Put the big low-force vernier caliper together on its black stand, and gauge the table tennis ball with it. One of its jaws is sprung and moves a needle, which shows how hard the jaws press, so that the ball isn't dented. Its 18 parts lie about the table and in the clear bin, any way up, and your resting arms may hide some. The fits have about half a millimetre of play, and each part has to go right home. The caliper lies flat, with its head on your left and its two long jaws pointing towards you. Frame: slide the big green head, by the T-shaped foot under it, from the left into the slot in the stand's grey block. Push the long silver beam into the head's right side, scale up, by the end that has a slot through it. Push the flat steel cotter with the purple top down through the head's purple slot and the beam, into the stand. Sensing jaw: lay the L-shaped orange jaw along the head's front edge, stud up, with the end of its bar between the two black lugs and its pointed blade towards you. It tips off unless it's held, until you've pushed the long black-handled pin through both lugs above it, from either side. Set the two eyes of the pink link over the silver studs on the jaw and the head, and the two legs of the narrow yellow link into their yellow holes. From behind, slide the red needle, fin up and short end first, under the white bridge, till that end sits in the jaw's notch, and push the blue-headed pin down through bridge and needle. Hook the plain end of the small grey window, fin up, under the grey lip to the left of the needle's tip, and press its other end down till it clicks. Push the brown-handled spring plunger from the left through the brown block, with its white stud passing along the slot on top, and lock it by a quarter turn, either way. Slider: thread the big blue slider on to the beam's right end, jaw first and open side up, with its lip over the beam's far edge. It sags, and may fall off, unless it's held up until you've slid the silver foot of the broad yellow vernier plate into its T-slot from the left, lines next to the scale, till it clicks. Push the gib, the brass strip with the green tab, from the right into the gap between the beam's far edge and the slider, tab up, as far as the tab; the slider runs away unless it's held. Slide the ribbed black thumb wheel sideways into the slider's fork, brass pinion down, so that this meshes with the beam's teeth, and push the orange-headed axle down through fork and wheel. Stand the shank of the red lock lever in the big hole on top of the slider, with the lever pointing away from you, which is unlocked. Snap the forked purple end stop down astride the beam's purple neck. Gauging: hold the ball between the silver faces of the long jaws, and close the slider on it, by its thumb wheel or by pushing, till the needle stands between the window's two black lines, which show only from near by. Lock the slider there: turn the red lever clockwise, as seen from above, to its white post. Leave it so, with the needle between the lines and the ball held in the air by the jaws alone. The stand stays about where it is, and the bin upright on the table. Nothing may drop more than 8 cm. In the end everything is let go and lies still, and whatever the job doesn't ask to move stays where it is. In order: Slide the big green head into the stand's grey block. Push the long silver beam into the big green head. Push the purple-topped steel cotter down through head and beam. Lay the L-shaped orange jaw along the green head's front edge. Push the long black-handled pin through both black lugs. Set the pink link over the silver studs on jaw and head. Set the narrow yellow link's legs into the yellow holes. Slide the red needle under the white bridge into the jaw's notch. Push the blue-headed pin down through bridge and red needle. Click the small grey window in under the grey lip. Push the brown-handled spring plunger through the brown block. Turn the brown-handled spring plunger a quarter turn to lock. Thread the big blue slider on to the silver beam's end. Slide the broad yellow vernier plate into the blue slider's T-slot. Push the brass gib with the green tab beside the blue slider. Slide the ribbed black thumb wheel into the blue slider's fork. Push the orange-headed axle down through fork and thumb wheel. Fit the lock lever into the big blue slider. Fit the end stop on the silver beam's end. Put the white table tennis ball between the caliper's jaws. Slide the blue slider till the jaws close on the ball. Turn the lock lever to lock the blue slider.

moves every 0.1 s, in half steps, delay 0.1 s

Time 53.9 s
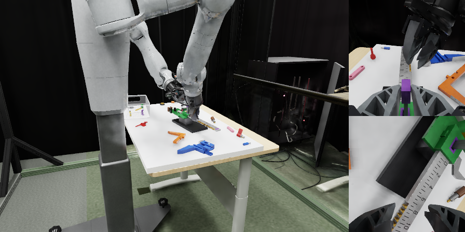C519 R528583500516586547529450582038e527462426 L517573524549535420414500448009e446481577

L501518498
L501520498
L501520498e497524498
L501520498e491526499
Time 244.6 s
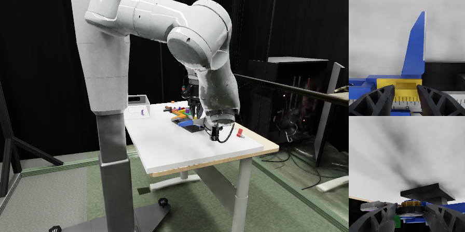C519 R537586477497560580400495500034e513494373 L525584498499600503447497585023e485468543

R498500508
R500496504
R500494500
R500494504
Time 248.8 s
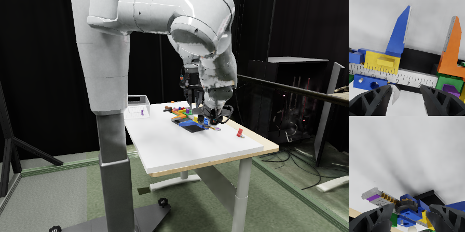C519 R535578474497586550400495503041e516485375 L522570513508600505423503564031e472459557

R500452504457496493500 L462478617495432478500e397478578
R501470503470498496500 L458492629493428480500
R502478508483496497500 L458498624490428478500
R503490502492498498500 L457502621487428476500
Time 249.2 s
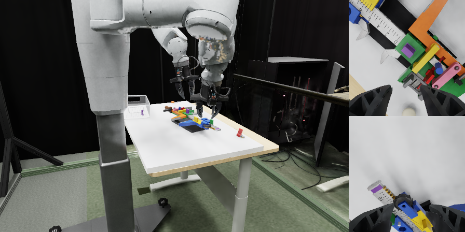C519 R534572474498595530400497502041e520480381 L516567535521598507405519523031e452457571

R505494503 L458502620484428476500
Re507476511 L459502622481428477500e353548531
Re508470514 L463500624479430473500e353556512
R507498497 L463500627477430472500
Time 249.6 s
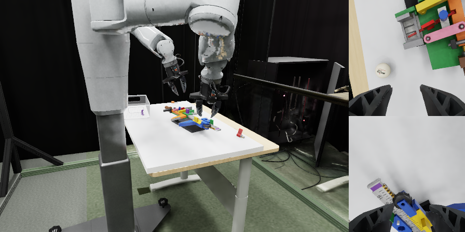C519 R534572474498596528400497501041e522478384 L508567561534593510412536470031e422467580

R503500499 L463500627474430473500
R502500501 L465498628473430472500
Re504476512 L467498629469432470500
Re505472515 L470496624469438470500
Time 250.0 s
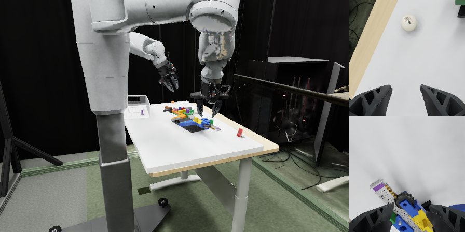C519 R534571474498596528400498501041e522475385 L500568587547587513447539425031e396483576

R507498497 L469496621473442472500
R504498498 L473504607473448475500
L476514598474454477500
Re503480511 L476538586476462481500
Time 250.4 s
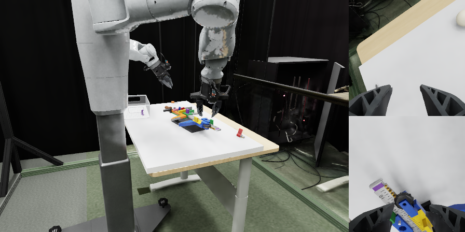C519 R534571474498596528400498501041e523472386 L495568609558580515488527404031e387495569

Re503476514 L477556582478464482500
R505500499 L476576572479468485500
L479584567479472485500
L483580555481476489500
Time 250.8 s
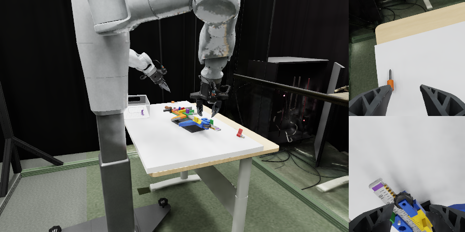C519 R534571474498596528400498501041e523469388 L490580624564574517514510402031e390501569

L490568548485480491500
Re503480511 L503542530492488493500
Re502478513 L508526519498494496500
R505498496 L508510507
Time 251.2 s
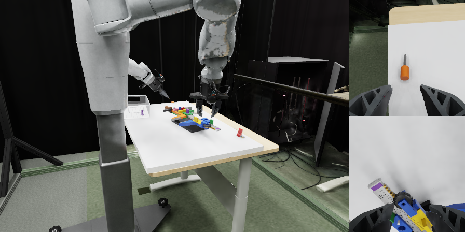C519 R534572474498596528400498501041e524468389 L489592632566572518526501403031e397510568

L502504504
hold
hold
hold
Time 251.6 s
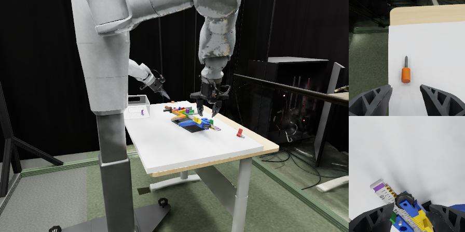C519 R535571474499596528400498501041e524467389 L490593633567572519527500404031e399512567

hold
L510510503
L517522506
L528528508
L532530510
L525522508
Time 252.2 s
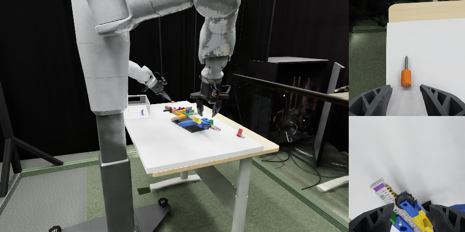C519 R535571474499596528400498501041e524467389 L494598634567572518526500403031e404515567

L517514506
L509506505499500502489
L503500502499500502489
L499498502500500500494
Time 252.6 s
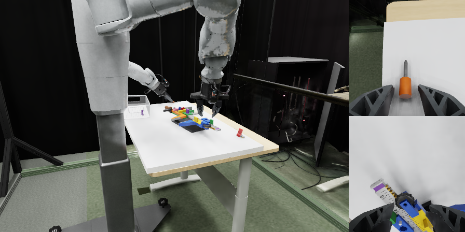C519 R535571474499596528400498501041e524467389 L497601635566573518526500403022e409518567

hold
hold
hold
L499500502500500500479
L499498502500500500479
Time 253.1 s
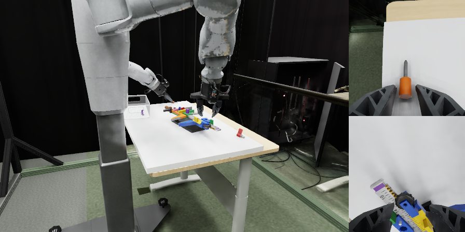C519 R535571474499596528400498501041e524467389 L497601634567572518526500403012e409518567

L499498502500500500489
L501498503500500500489
L501498503500500500489
L499500502
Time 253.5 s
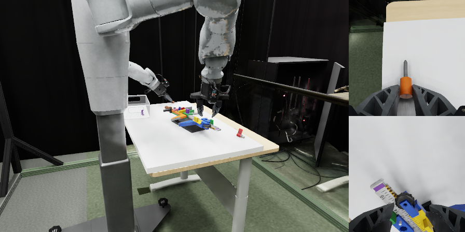C519 R535571474499596528400498501041e523467389 L497601634567572517526499403012e409518567

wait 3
R502496489497500501500 L500484500
R504492477496500500500 L501468498
R511482451489502498500 L506434483511508502490
R513474428485502498500 L510414464516518505490
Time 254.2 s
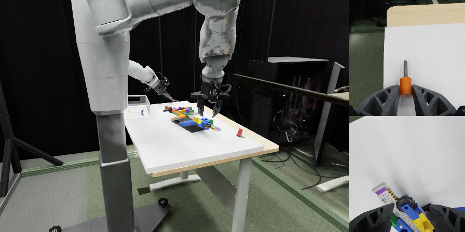C519 R535570468498597523400498502041e522464386 L497594634566572519525502403012e404513568

R518468420485500498500e475454468 L516400442519528507490
R520466416484500500500e471448471 L518396436524530507490
R523468427486500496500 L518410431525530508490
R518474443490502497500 L516424430525530508490e471420513
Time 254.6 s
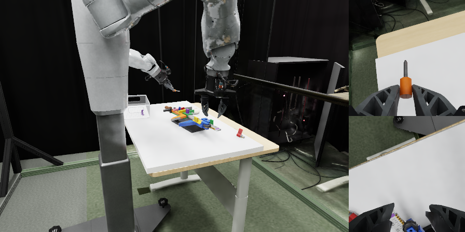C519 R538565454499599513400499501041e518457381 L500576624566573518508517402012e395501571

R509484461493502500500 L517444421527536509490e478446505
R507490474496500500500e491466507 L521458415529540510490
R505494487e497464517 L525478401533544511490
R506496494 L530488388538550511490
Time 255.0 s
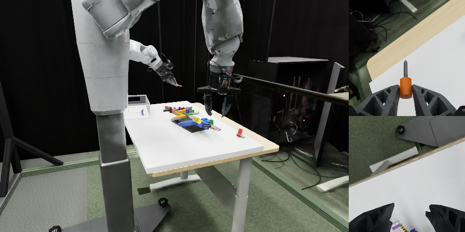C519 R539562446499600509400499502041e515453379 L504565609565574517480538410012e391491572

L532498370543558514490
L535498365548562513490
Re501480517 L535502360546564513490
Re501474522 L532506358545564515490
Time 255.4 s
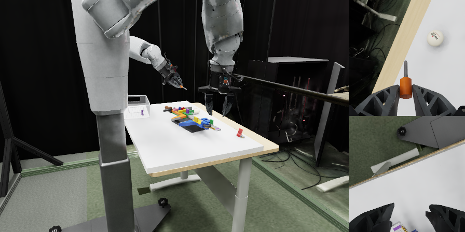C519 R539562446499600509400499502041e514450380 L511564584565574515444560443012e396483575

R503498495 L531504360547564514490
L529506359547564514490
L528506360546564513490
Re501486514 L531504360547566512490
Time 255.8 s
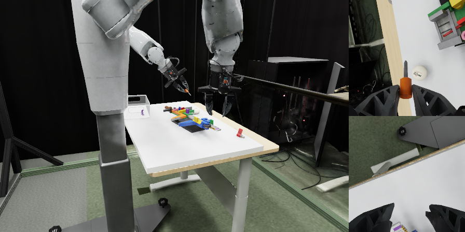C519 R540561446499600509400499502041e514447383 L518564557564576512423564497012e421467580

Re501482517 L532502361547566512490
L532502361547566512490
L534500362546566509490e669440389
L533500364546566509490e651442362
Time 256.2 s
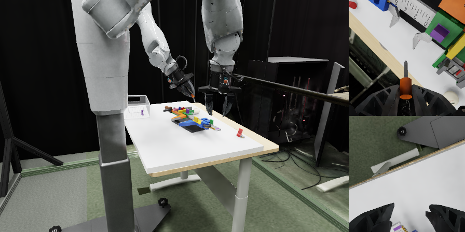C519 R540561446499600509400499502041e514445385 L525564529562578509431549554012e456455568

L536500370547566507490
Re502488513 L542500369546568504490
Re501488514 L539508377544562505490
L537514384540558503490
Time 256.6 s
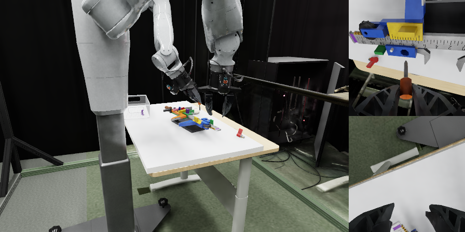C519 R539561446499600509400499502041e514444386 L531566502560580506465519592012e480447538

L532518407531546502490
L525518431522534502490
L515518463512518500490
L506522483505506499490
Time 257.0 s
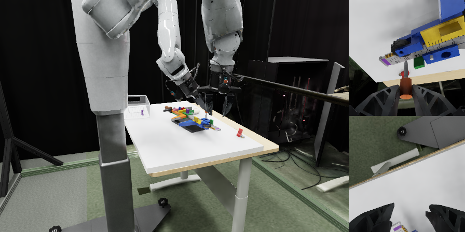C519 R540561446499600509400499502041e514444386 L536570485560580504494499600012e487447516

L502514497
Re501494510 L500504500e503508507
Re502494508 Le501504510
hold
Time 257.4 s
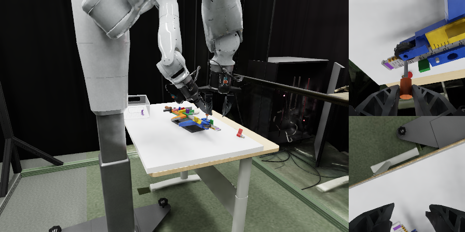C519 R539561446499600509400499502041e514443387 L537572484560580505496497600012e488449514

hold
hold
L499504497499500502490
L499510497500500504490
L501506498
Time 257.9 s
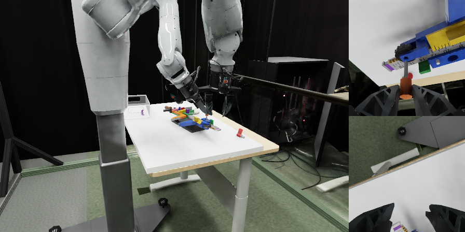C519 R539561446499600509400499502041e514443387 L536573483559580505496497600012e489450515

L503504499e503512518
L502506501e504516521
L500508500
L501508498
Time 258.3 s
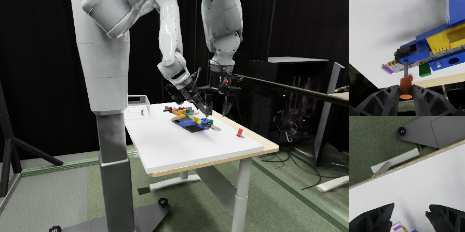C519 R539561446499600509400499502041e514443387 L536574483559581505496497600012e489452517

L503508499
L500510500
L497512501e503518514
L499510502e504520516
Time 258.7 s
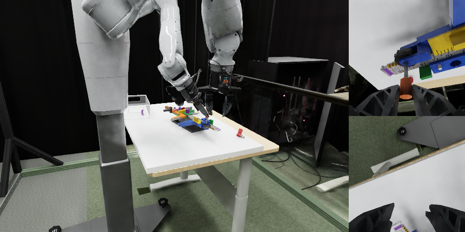C519 R540561446500600509400499502041e514443387 L537576483559580505496497600012e490454518

L497512501
L499510502
L499510502
L502510501
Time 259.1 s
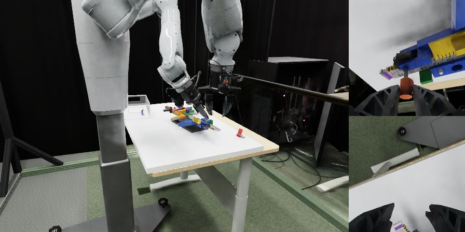C519 R540561446500600509400499502041e514443387 L536578483559581505495497600012e490456519

L502512501
L499510502e503516511
L499510502e503518514
L499512502
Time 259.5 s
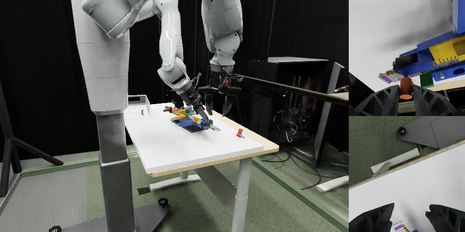C519 R540561446500600509400499502041e514443387 L537579483559581505496497600012e491458520

L500512500
L501510503
L499510502
L500500500
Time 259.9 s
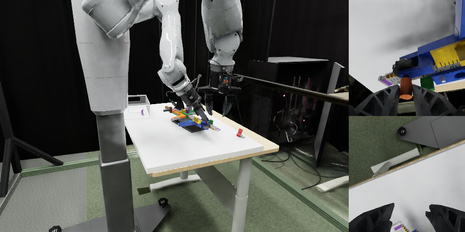C519 R540561446500600509400499502041e514443387 L537581483559580505495497600012e491460521

L500500500
hold
hold
hold
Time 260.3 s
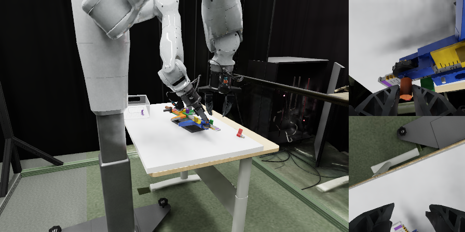C519 R540561446500600509400499502041e514443387 L537581483559581505495497600012e491460520

L500504500
L500506500501500498490
L500508500
L500508500
L500504500
L500500500
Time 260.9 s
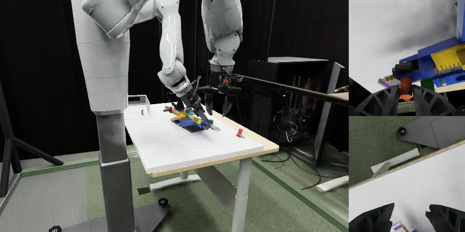C519 R540561446500600509400499502041e514443387 L537582484559580505495497600012e492461520

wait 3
L500500500500500500514
hold
hold
L500500500500500500491
L500500500500500500490
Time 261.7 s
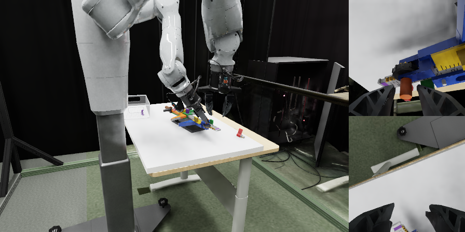C519 R540561446500600509400499502041e514443387 L537582484559580505495497600022e492461520

L500500500500500500494
hold
hold
hold
L500500500500500500511
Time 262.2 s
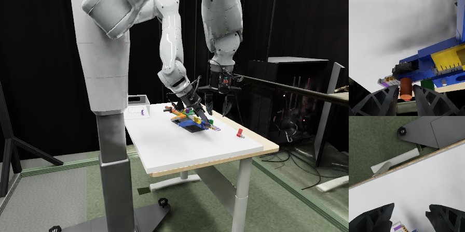C519 R540561446500600509400499502041e514443387 L537582484559580505495497600015e492461520

L500500500500500500511
L500500500500500500506
hold
hold
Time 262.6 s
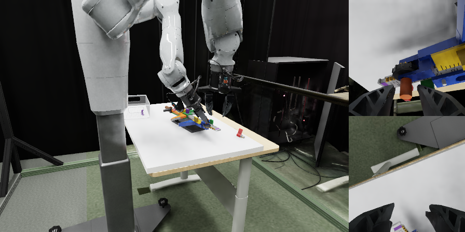C519 R540561446500600509400499502041e515443389 L537582484559580505495497600025e491460521

hold
R509506512497494498500 L491488499
R517510522496488495500 L482478499
R534524548491472492485 L473468518498500511500
R549534567487460490485 L466466538498500520500
R559542584484448488491 L465466570497498533515
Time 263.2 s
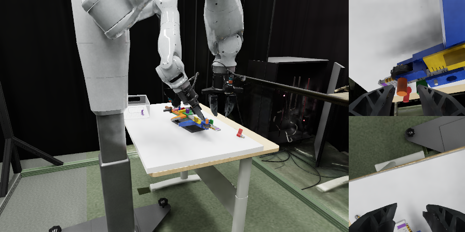C519 R545564452504600504401504487031e519444399 L532578486554584505496497600025e489456524

R565548590482444487500 L458472589497500545515
R568550597479444488500 L472472588496498537509
R566552596477446488500 L478478575498498531500
R562548591477448491500 L490484552499498521500
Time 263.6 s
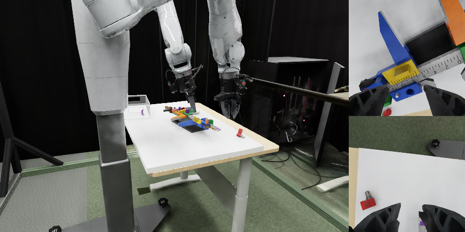C519 R560573471513599494415508448026e523451426 L523574501527596502497499600039e481445538

R557546583478452494500 L499488537500496512500
R550540565483464494500 L500496516
R537538550486472496500 L505498508
R522530525491484499500
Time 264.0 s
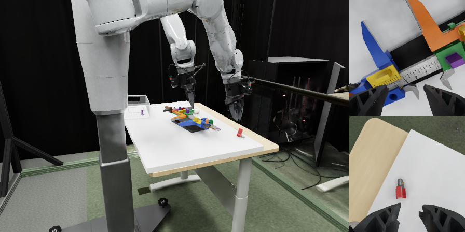C519 R572581487522596484437501422026e521466448 L521572507519598502496499600040e478443541

R510526511496494500500
R504516500
R497508501
hold
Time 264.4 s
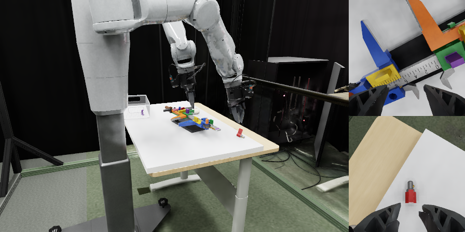C519 R574584488522596483439500421026e519473452 L522572507519598502496499600040e478443541

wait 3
R504514498
R506530494
R508544491
R508548491
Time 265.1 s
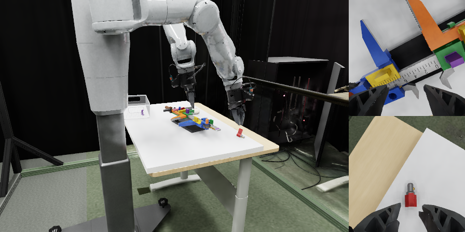C519 R575589487522596483440500420026e519477452 L522572507519598502496499600040e478443541

R506538494
R502526497
R501512498503500499489
R501506498502500501489
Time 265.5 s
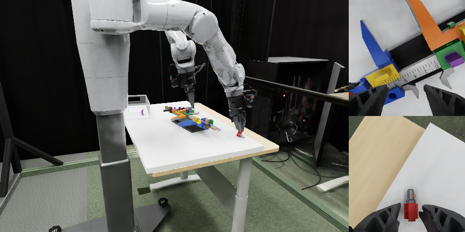C519 R576594486522596483440500420024e519482452 L522572507519598502496499600040e478443541

R501500498500500500494
hold
hold
hold
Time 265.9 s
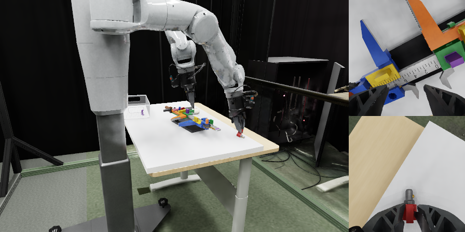C519 R575595486522596484440500420016e519483452 L522572507519598502496499600040e478443541

R502498501500500500484
R502498501500500500484
R500500500500500500494
R500500500500500500494
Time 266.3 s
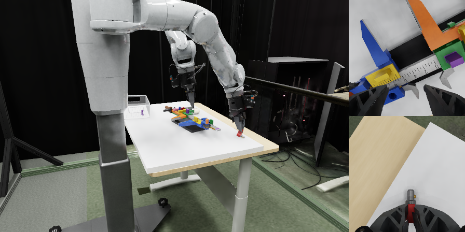C519 R576595486523596484440501420007e519482452 L522572507519598502496499600040e478443541

R500500500500500500494
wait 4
R500484500 L493504484497512498500
R498466499 L486506468496522495500
R488432497505502503494 L468516437490540489492
R475408494508502507494 L458522407486558485492
R470404491511502509494 L443530393488566481495
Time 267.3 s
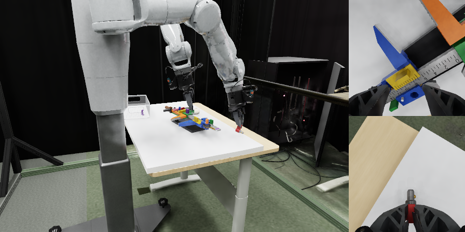C519 R573586485521597485439500421007e520473449 L520573498526596491519504598035e479444540

R462414489513502510494 L443530389488568477500
R444438480516504516494 L443528405492558479500
R432456480518504520494 L453524423493546480500
R406476469524504526494 L465518449497530486500
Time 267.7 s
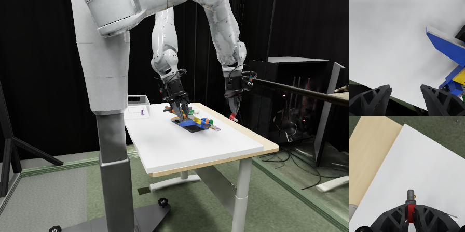C519 R563572482511599494438502422007e522455438 L511577477535589471561502580033e484448533

R389488464528506531494 L475514468499518495500e515510467
R377494456529508536494 L486506485499510497500
R374494457529508536494e505496379 L494504494
R386502457527508533494e503510390 L496502500
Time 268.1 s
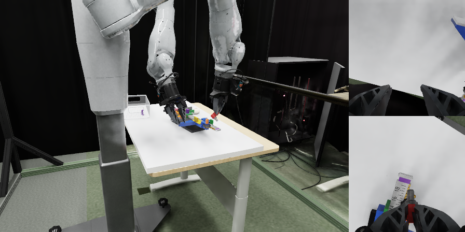C519 R538570473486598516433502425007e523448417 L508579471536587465570500572033e487450527

R394508467525506532494 L497502498
R415528470518504525494 L497500498
R432546473514504520494 L497500498
R445560479510502518494 L497500498
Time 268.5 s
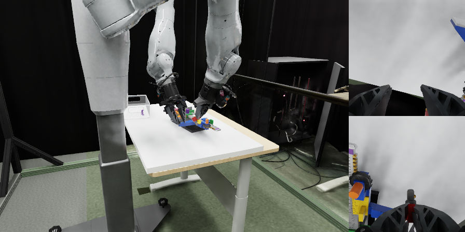C519 R522573468471591530431502427007e524452403 L508579471536587465570500572033e487450527

R457568481506502513494 L497500498
R472554488504502509494 L497500498
R480536490503502507494
R492518498
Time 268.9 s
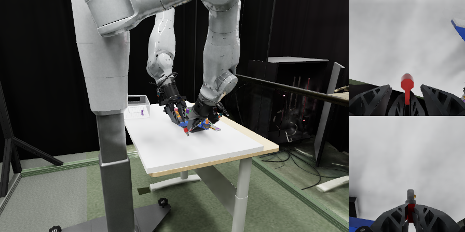C519 R515584465465587535430500428007e526461402 L508579471536587465570500572033e487450527

R495506497
hold
hold
L504512493
L510524487
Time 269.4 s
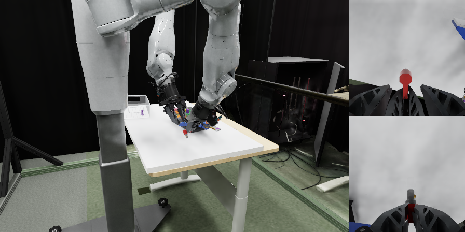C519 R514585465464587535430500429007e527462402 L508580471536587465570500571033e487451527

L515534486
L516536484
L511530490
L506522494
